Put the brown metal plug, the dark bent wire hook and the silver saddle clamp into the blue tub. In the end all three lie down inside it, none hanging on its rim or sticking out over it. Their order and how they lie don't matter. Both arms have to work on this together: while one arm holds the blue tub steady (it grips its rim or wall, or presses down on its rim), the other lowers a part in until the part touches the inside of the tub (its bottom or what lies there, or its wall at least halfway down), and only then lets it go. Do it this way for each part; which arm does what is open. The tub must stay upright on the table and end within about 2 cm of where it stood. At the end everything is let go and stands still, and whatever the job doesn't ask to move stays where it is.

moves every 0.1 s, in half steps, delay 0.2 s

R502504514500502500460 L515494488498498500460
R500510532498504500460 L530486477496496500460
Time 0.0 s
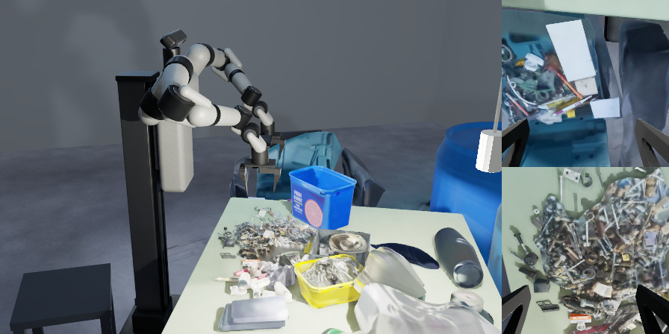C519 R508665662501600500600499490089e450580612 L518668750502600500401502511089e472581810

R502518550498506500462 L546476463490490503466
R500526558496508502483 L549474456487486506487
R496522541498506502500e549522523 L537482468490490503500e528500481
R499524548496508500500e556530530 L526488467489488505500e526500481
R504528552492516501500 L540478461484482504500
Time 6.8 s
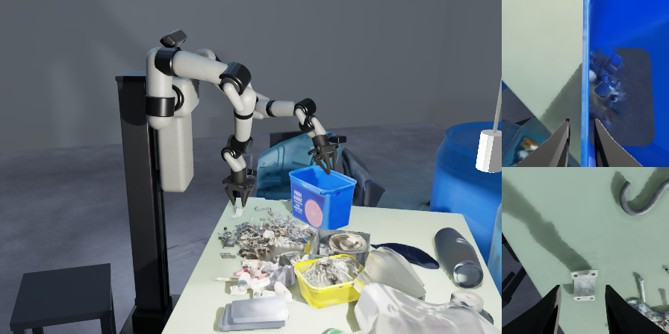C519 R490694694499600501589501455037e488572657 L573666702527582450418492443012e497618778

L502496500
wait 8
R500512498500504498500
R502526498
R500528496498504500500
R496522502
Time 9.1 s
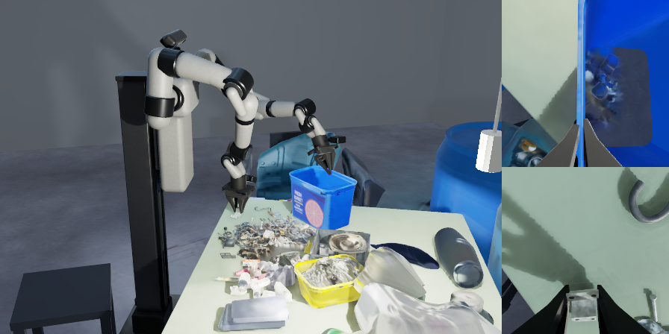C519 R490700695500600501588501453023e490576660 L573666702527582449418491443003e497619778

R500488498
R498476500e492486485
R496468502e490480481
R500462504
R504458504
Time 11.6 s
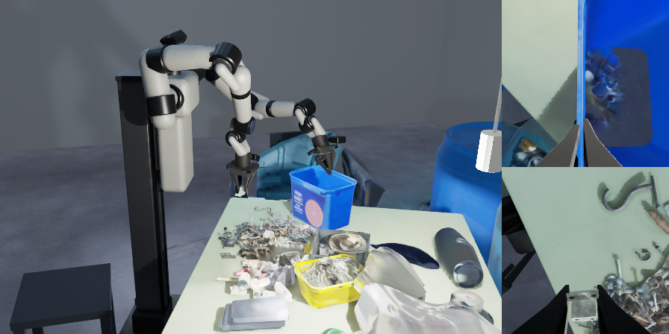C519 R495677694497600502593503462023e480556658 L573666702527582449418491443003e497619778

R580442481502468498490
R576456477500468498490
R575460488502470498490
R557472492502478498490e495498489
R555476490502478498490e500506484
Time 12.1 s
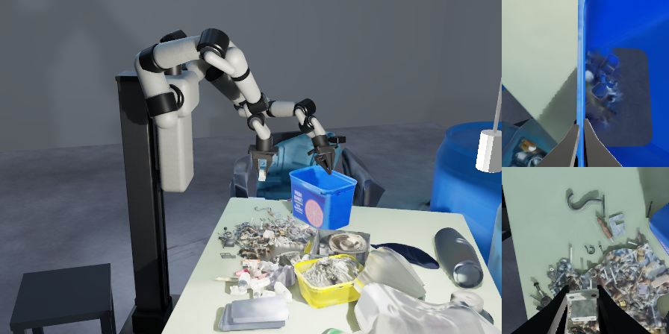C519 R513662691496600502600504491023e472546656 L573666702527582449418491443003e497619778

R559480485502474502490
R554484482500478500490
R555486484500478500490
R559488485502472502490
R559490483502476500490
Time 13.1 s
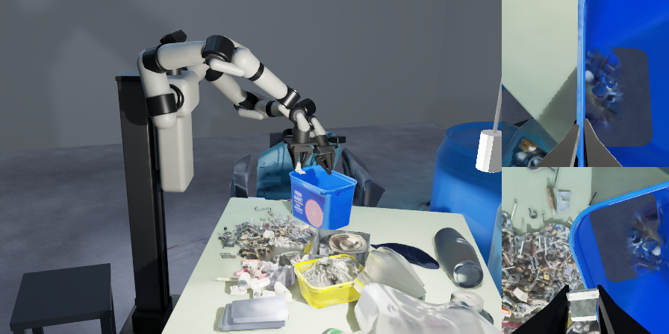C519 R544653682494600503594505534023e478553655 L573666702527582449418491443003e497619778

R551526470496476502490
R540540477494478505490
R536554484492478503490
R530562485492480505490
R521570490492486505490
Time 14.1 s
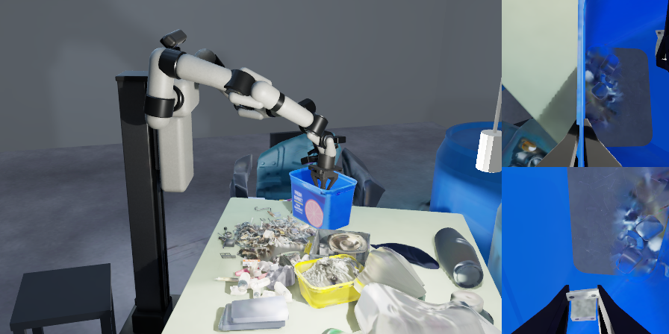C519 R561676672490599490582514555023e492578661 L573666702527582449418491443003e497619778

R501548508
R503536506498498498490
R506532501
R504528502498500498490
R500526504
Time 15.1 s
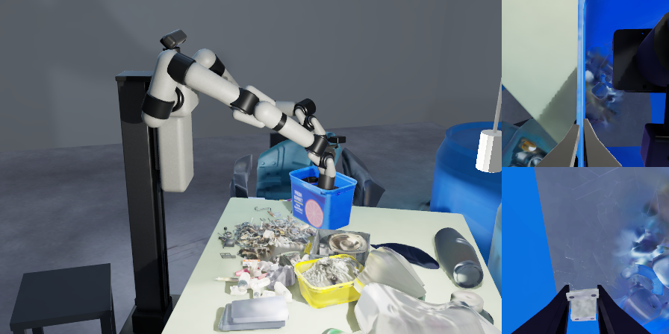C519 R562693673489598485582518554023e495592669 L573666702527582449418491443003e497619778

R500514496
R500512498
R498510500
R496510502
R494510503
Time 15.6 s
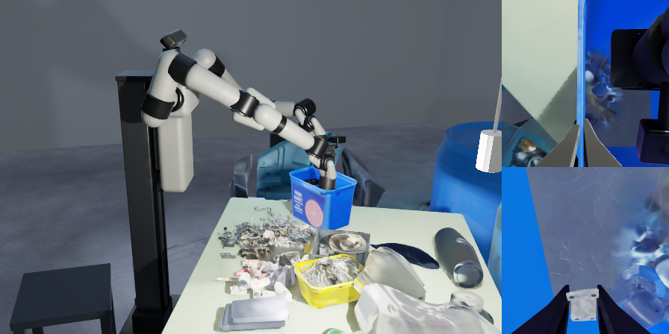C519 R563695672489598485583518553023e495594669 L573666702527582449418491443003e497619778

R494510503
R494510501
R496508500
R496508502
R496508502
R494508503
R494508503
R496508502
R496508504
R496508502
R494508503
R494508503500500500514
R496508502500500500510
R496508502500498500508
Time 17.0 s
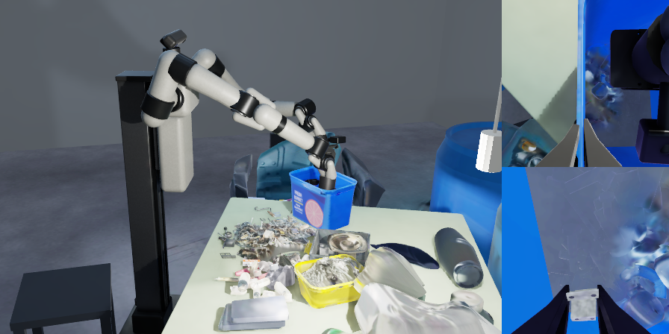C519 R563695672489598484582518554023e495594669 L573666702527582449418491443003e497619778

hold
hold
hold
R502480500
R502460500
R508430501504498500500
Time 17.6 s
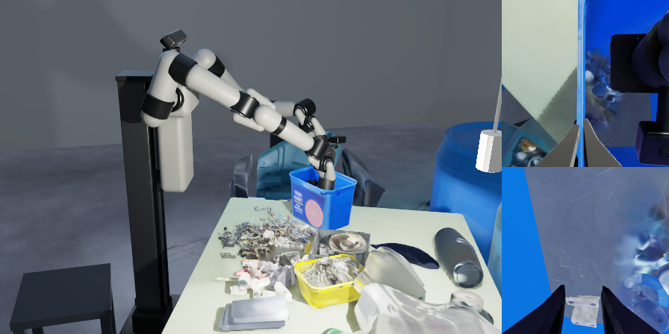C519 R562696673489598484582518554030e495594668 L573666702527582449418491443003e497619778

R519406490506496497500
R511392487509494495500
R499388490513496494500
R485388496515502494500
R482388500513508492500
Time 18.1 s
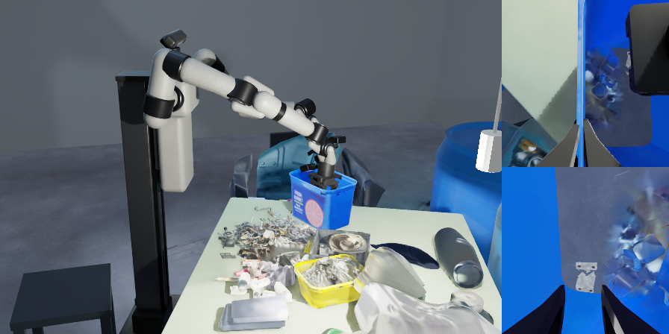C519 R560677676489599493579512560030e491579660 L573666702527582449418491443003e497619778

R459404513509514491500
R444416520507518489500e441412454
R436444519503514490495e441428462
R441464509501512488495
R444478506499508488500
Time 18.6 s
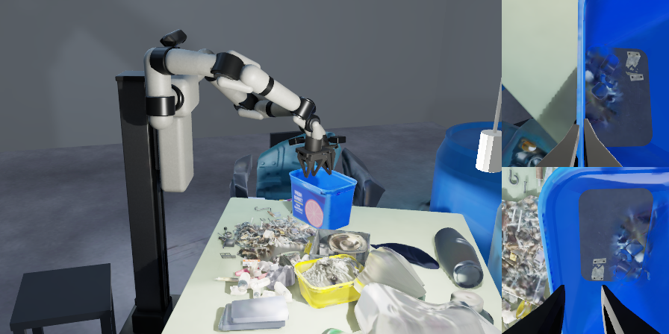C519 R548658681495600504584502554029e481560650 L573666702527582449418491443003e497619778

R443488510498506486500
R443496508496506484500
R441504509496506486500
R449518510496506486500
R455530509496504484500
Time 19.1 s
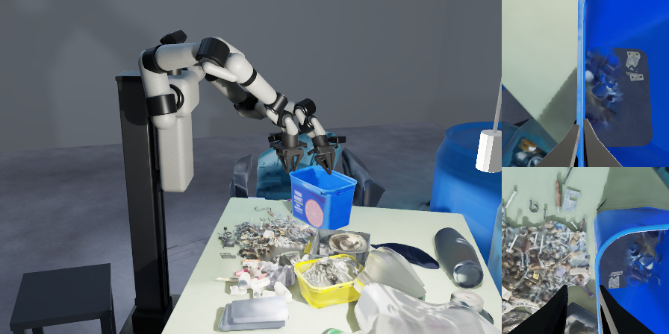C519 R533658684504600502587495550026e472552647 L573666702527582449418491443003e497619778

R455536509496502486500e501510490
R461546512497502488500e515526488
R471558513497502490500
R479556510497502490500
R481562512497498492500
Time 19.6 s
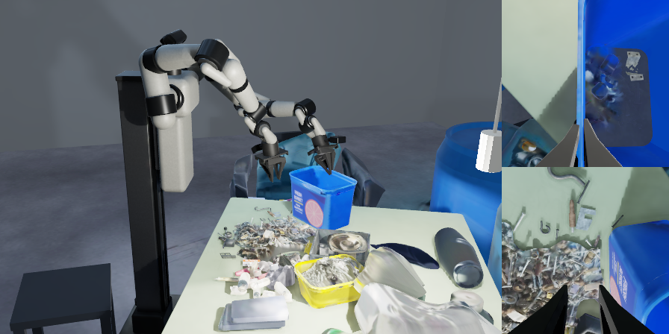C519 R522668687516599500587486547026e473554645 L573666702527582449418491443003e497619778

R487568511495498494500
R495566509495500494500e536566500
R501558506e528564497
R505550506
R515536504
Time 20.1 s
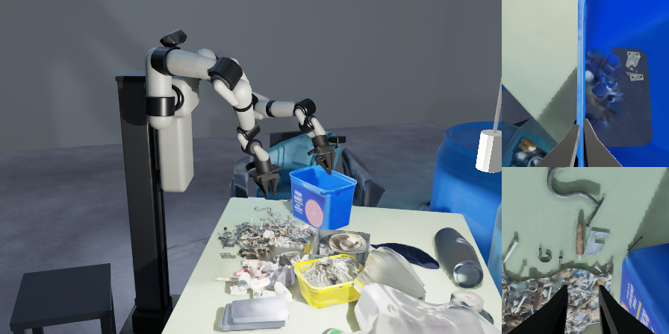C519 R517685690520598497587484547026e482567647 L573666702527582449418491443003e497619778

R513528505498500496500
R510522503
R510514503
R510510499
R510508497e501518492
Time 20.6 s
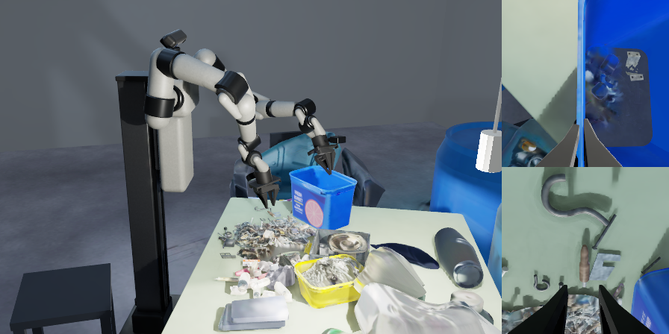C519 R518694691520598497587484547026e486577648 L573666702527582449418491443003e497619778

R510508497e499518490
R506508495
R503506494
R509506493
R509504493
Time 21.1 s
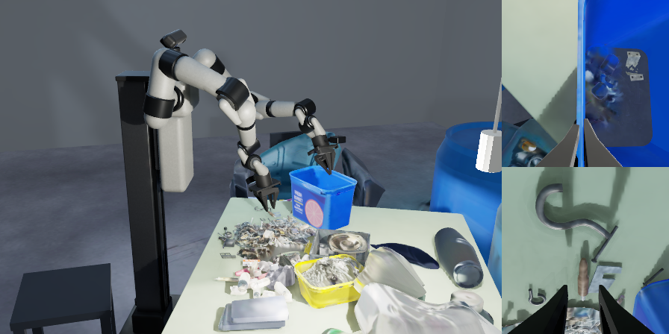C519 R518697692521598498586482547026e486581647 L573666702527582449418491443003e497619778

R507500493
R508496497
R508496497
R508496495
R508496495
R508496495
R504498498
hold
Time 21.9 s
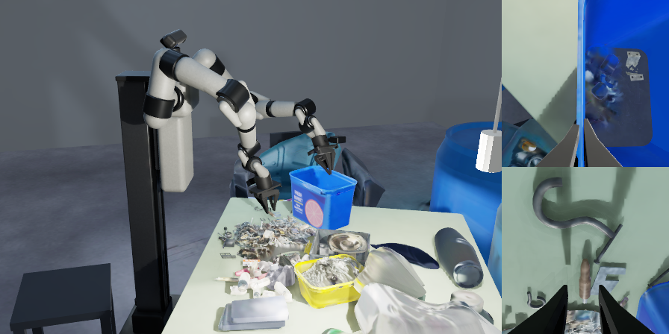C519 R519699691521598497587483547026e487582647 L573666702527582449418491443003e497619778

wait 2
R504508500
R506518499498498500500
R502520502
R492518505
R492510503
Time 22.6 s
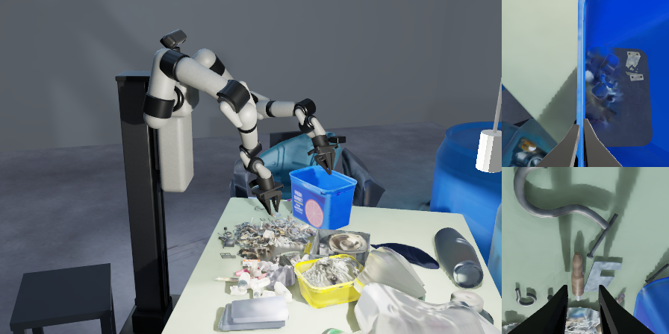C519 R521700690523597495586482547026e487583648 L573666702527582449418491443003e497619778

R496506502
R496504502502500502475
R494504501502500502475
R494504501500500502489
R494504503500500502492
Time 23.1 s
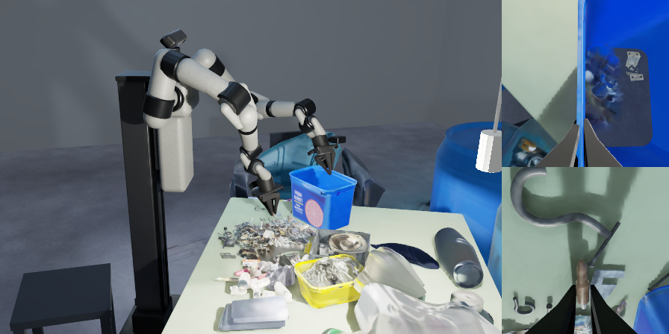C519 R521701691522597495586483547010e487584648 L573666702527582449418491443003e497619778

R496502500500500502492
R496502498500500502492
R496496500
R496490502
R498476500e492488487
R500466500e490478483
R510456497
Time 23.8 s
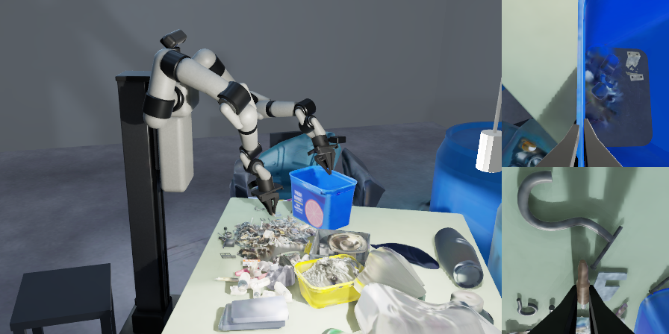C519 R519700692520598496586485548010e487583648 L573666702527582449418491443003e497619778

R512454497
R508468499
R506486499
R504496498
R502496498
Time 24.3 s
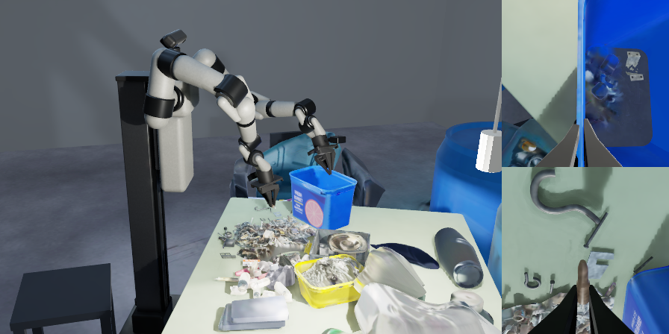C519 R520693692521598496586483549010e485578646 L573666702527582449418491443003e497619778

R502496500
R502496500
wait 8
R494476499
R490452497
R495422494502500502492
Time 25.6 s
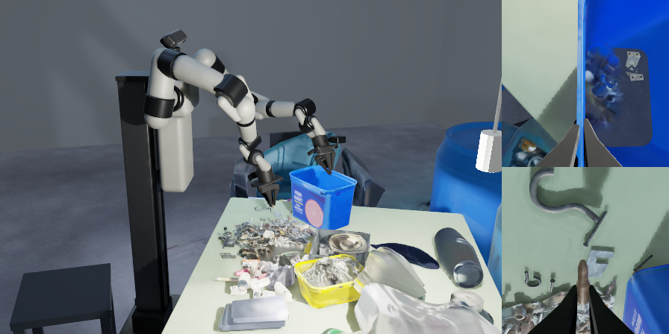C519 R520692692521598496586484548010e484577645 L573666702527582449418491443003e497619778

R499406490504500504492
R517394490505498508492
R531394488504498514492
R559402483502498514492
R572414476502498514492e475474489
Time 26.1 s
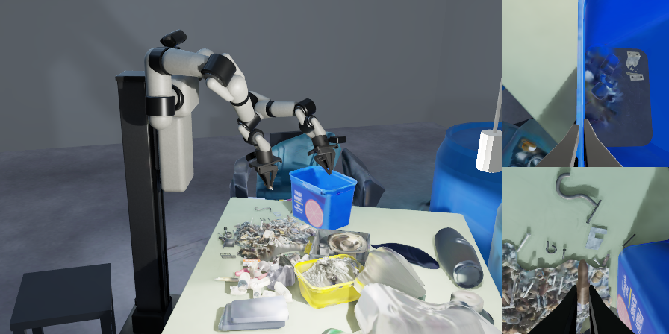C519 R518672691514599499587489549010e476562642 L573666702527582449418491443003e497619778

R574442474501498512492e495498491
R568468474501496508492
R562484475499496508492
R562492479501494506492
R570496482502494502492
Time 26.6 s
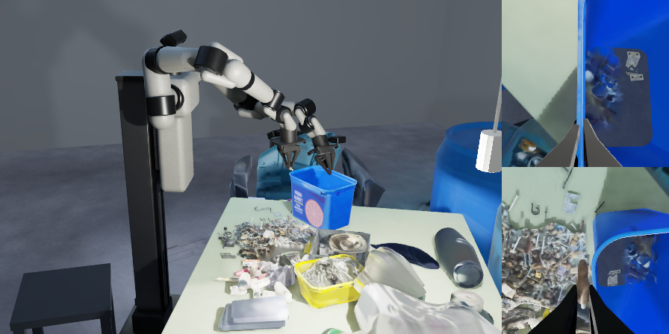C519 R535654686503600501587497549010e472556640 L573666702527582449418491443003e497619778

R566504477500494502492
R562520479500490504492
R562530483502488502492
R558536481504488502492
R543554487506484503492
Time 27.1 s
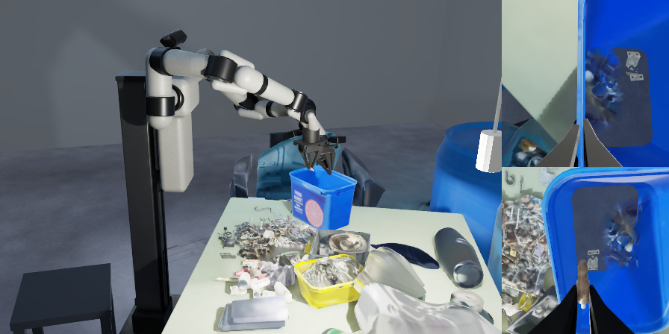C519 R553653680501600503584498554010e479563643 L573666702527582449418491443003e497619778

R536566494510482503492
R526574501513482505492
R513578513515488506492
R502578522517494508492
R495580529519496510492e520574518
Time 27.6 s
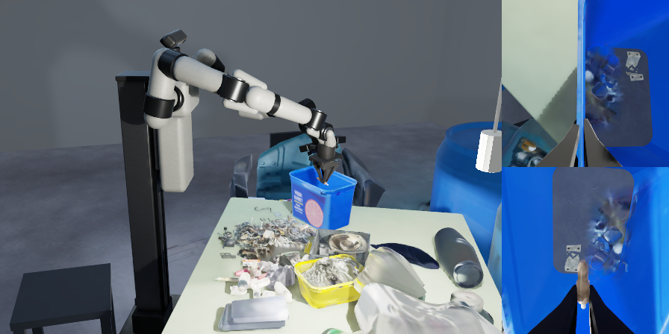C519 R563666677497599511577495563010e488578646 L573666702527582449418491443003e497619778

R487578530519504512492e513570513
R475576527516512516492
R474560521512510515492
R481546524512514515492
R485536526510518515492
